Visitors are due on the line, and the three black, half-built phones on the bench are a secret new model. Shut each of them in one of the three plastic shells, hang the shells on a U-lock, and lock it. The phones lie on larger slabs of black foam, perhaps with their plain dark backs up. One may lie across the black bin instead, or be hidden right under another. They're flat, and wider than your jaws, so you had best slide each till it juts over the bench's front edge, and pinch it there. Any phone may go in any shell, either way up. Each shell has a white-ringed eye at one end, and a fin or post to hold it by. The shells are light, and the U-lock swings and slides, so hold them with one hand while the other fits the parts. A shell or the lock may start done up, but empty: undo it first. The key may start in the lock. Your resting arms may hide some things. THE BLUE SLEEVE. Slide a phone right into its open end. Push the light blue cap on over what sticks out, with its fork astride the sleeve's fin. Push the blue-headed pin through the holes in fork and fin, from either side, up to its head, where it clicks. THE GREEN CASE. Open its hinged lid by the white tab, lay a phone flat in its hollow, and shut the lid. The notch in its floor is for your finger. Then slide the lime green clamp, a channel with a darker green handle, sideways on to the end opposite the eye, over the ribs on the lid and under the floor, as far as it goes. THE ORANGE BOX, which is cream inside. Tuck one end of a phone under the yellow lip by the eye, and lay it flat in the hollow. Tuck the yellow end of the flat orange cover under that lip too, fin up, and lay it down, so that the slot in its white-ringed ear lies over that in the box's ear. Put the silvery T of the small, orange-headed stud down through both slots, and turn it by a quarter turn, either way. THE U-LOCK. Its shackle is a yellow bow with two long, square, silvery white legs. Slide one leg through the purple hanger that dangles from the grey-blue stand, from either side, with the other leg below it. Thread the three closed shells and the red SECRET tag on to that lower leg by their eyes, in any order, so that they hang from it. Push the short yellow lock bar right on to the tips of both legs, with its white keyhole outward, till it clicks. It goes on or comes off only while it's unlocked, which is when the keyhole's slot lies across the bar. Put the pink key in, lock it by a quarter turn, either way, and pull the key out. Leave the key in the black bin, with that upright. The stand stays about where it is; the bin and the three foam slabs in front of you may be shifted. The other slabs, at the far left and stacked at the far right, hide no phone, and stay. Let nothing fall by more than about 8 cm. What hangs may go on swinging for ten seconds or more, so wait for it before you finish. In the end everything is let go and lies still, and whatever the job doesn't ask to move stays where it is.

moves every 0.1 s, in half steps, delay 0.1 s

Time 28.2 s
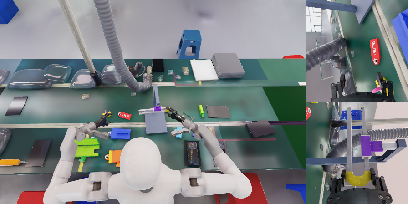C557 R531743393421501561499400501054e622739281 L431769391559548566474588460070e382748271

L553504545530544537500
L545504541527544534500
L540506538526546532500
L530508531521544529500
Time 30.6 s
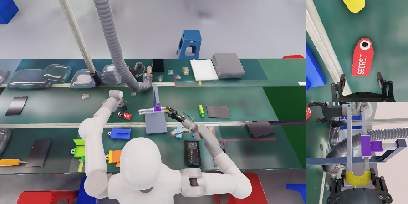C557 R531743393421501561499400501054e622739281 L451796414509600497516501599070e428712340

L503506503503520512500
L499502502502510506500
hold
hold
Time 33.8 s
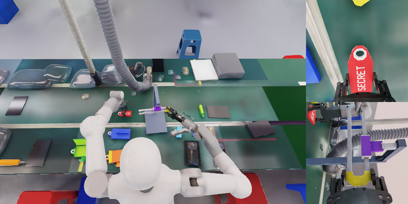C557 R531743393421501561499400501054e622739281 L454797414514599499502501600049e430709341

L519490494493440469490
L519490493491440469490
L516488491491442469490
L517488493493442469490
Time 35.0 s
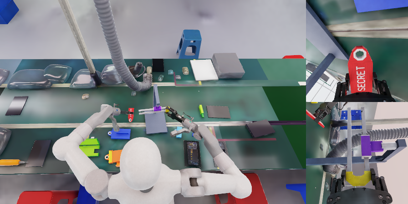C557 R531743393421501561499400501054e622739281 L465790411557573537418552524049e393722320

L517482480469454465490
L515476479461462466490
L514474475456472463490
L512470478453478461490
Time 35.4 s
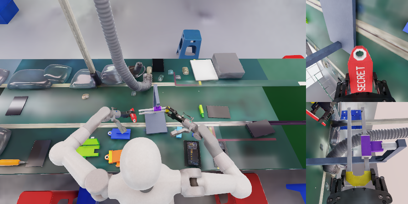C557 R531743393421501561499400501054e622739281 L469785406564568537433572483049e390725315

L508470477450484463490
L508470477452488464490e507518504
L509470481454488463490e507522502
L512472478451486462490
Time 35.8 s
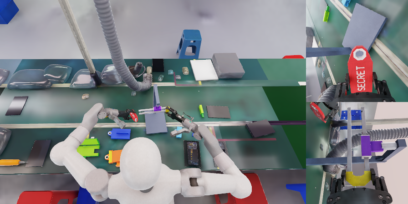C557 R531743393421501561499400501054e622739281 L471778400578558522459575448049e390726315

L510474476453488466490
L510474476452488464490
L510476476450488463490
L511476474447488461490
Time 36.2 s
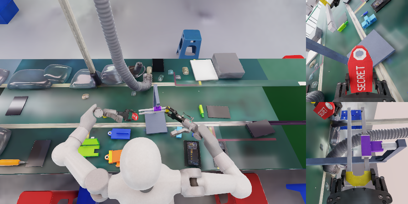C557 R531743393421501561499400501054e622739281 L474772395591540511484558420049e390729315

L511474474447486461490e494536479
L509474474450486463490e490536474
L511472472449488461490
L509480474458490469490
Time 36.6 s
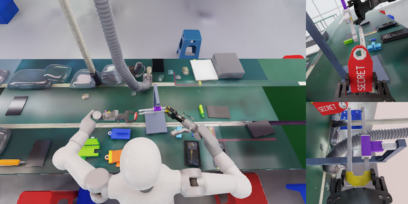C557 R531743393421501561499400501054e622739281 L477765390598515509505525403049e389735311

L507486479468492476490
L505488488479496483490
L504494491484496488490
L503496495492498494490
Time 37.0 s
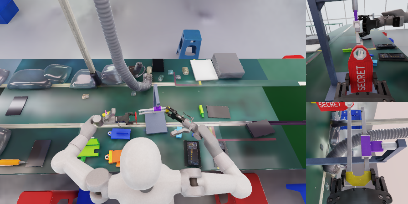C557 R531743393421501561499400501054e622739281 L478762386599501512512502401049e388738308

hold
hold
hold
L509500504
L518500505
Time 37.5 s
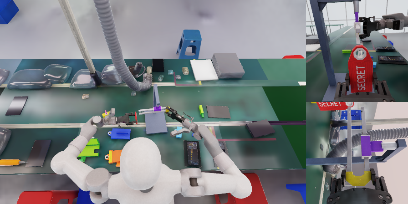C557 R531743393421501561499400501054e622739281 L479762386599500513513499401049e388738307

L524500503
L526500503502500499490
L523500502
L519500501
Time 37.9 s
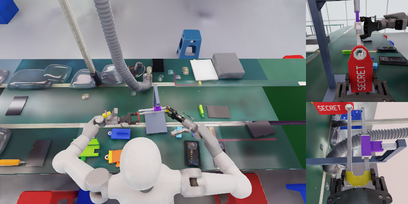C557 R531743393421501561499400501054e622739281 L483762387599500513513500401049e389739308

L511500501
L506498500
hold
hold
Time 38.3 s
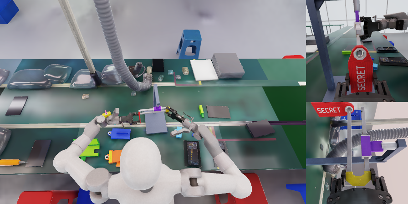C557 R531743393421501561499400501054e622739281 L485762387599500513513500401049e390739309

L515498502
L530500504
L549500504
L562500505
L566498506
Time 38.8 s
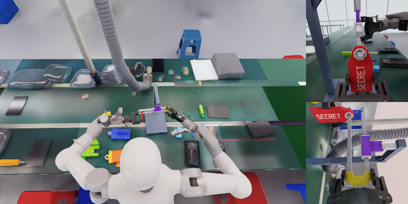C557 R531743393421501561499400501054e622739281 L492762388599500514514500401049e392740312

L564498506
L549498504e523520514
L532500503e517518508
L515500502
